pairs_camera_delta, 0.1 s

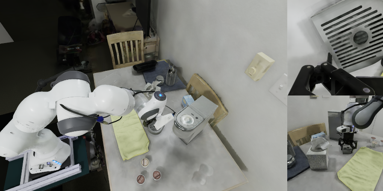R 56 196 1057, -9 57 82, -81 44 -39, 84. Camera 954, 0 -65 -76

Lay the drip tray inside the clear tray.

position x=+0 y=+5 z=+6 rotation rx=+0.4 ry=+0.2 rz=-0.2 grip=+5
